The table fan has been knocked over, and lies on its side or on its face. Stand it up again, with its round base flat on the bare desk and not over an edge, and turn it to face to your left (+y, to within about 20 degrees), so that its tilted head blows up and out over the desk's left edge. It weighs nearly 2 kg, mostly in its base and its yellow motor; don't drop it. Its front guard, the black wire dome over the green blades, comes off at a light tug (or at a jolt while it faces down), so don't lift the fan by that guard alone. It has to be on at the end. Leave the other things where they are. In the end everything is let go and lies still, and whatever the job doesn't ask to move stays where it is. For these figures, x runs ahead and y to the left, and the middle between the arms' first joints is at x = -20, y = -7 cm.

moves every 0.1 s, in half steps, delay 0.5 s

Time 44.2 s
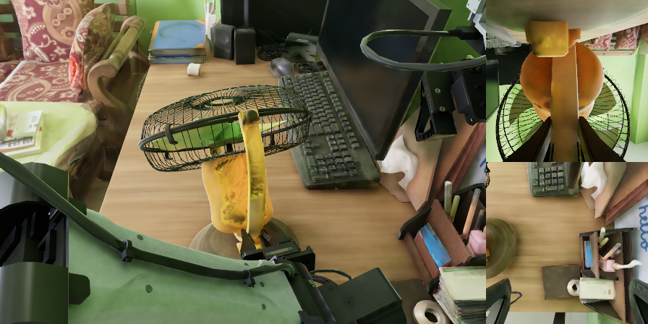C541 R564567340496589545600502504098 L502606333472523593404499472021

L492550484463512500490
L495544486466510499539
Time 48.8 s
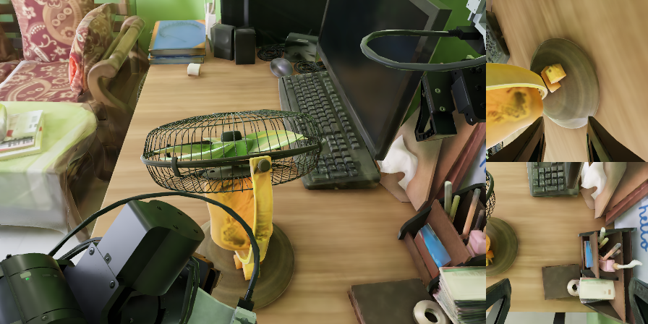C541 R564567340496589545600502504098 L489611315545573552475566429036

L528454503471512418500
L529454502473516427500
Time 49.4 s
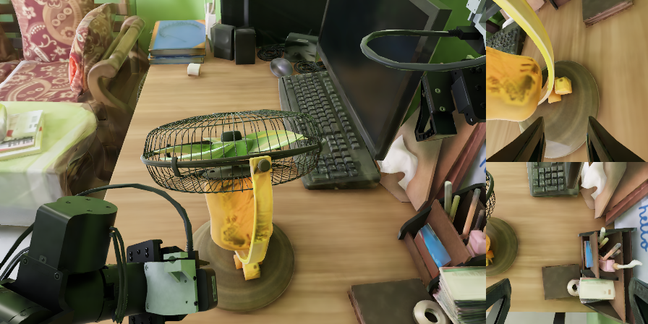C541 R564567340496589545600502504098 L487611319575550544519548414036

L510480493502510484500
L506488492501508488500
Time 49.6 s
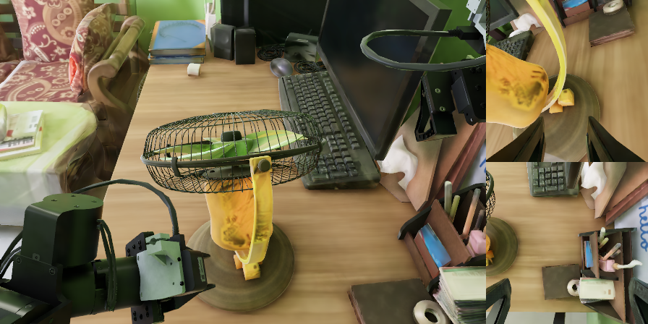C541 R564567340496589545600502504098 L489609321582542539524537410036

L505492494500506493500
L503496492500506493500
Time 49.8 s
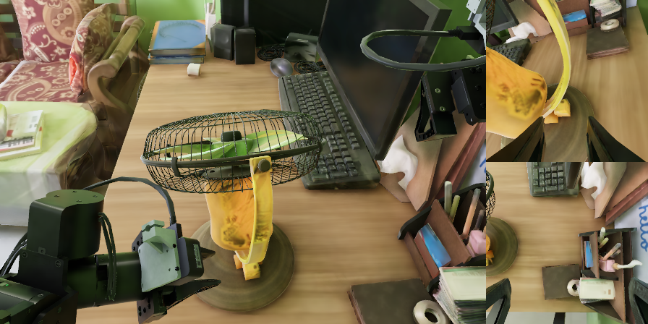C541 R564567340496589545600502504098 L491608321586537535524531408036

L502498494499504494500
L501500496
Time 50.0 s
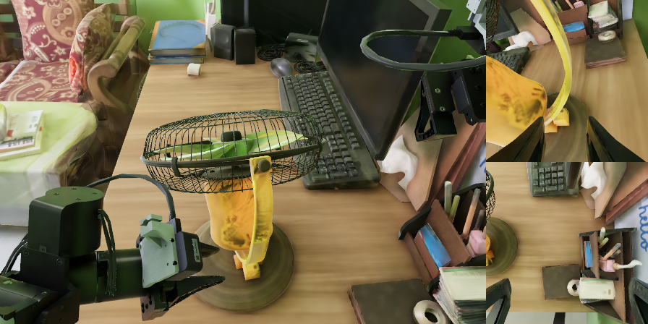C541 R564567340496589545600502504098 L492606321588534534524531408036

hold
hold
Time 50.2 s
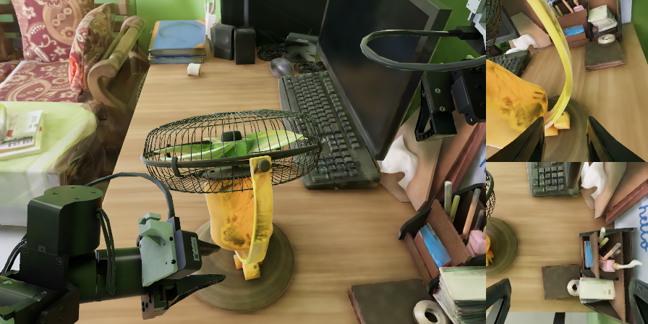C541 R564567340496589545600502504098 L492606321588533533523531408036

hold
hold
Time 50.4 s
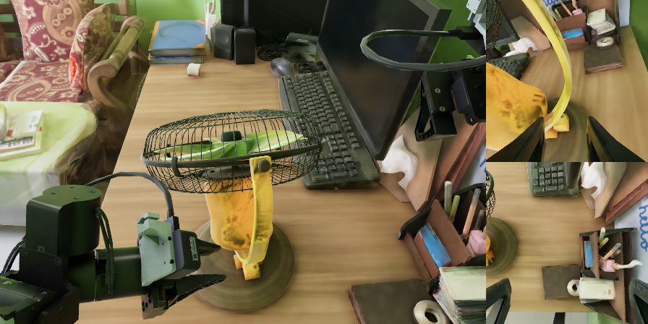C541 R564567340496589545600502504098 L492605320589532532523530408036

hold
hold
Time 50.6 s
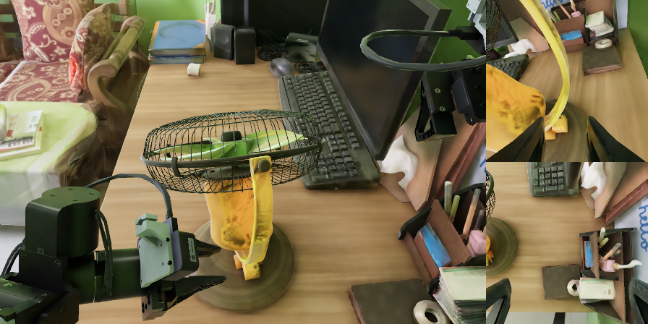C541 R564567340496589545600502504098 L492605320590530532522530407036

hold
L520502507498504503500
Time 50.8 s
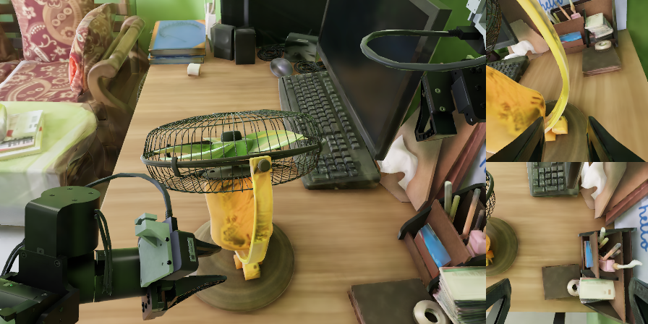C541 R564567340496589545600502504098 L492605320590530531522530407036

L541500516495506506500
L556496522498508506500
L563482530505504504500
L559480532509498502500
L559484532507496500500
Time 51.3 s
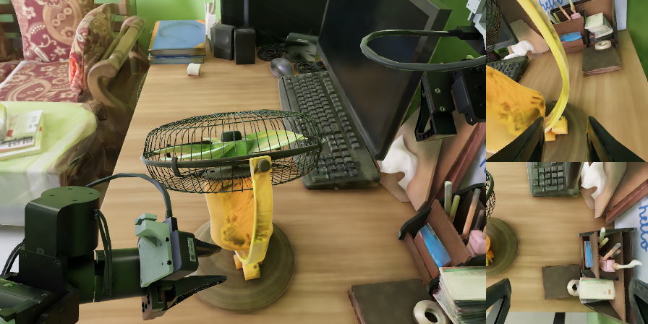C541 R564567340496589545600502504098 L492605320590530531522530407036

L558482533508494499500
L558480536510492497500
